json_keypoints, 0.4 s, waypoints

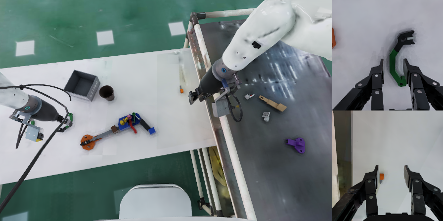R 391 -163 182, 2 10 -99, -31 95 9, 41. L 336 434 24, 0 0 -100, 33 94 0, 31. Camera 138 0 809, 32 -6 -95, -2 -100 5
{"right": {"points": [388.6, -175.4, 301.3, 400.9, -192.4, 179.2, 381.8, -134.5, 184.6]}, "left": {"points": [336.5, 433.6, 144.4, 344.8, 458.2, 24.5, 327.7, 409.9, 24.3]}}

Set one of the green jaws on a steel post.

{"right": {"points": [388.9, -175.6, 301.1, 401.1, -192.8, 179.0, 381.9, -134.4, 184.5]}, "left": {"points": [337.4, 432.5, 134.6, 345.3, 454.7, 14.7, 329.7, 410.5, 14.6]}}
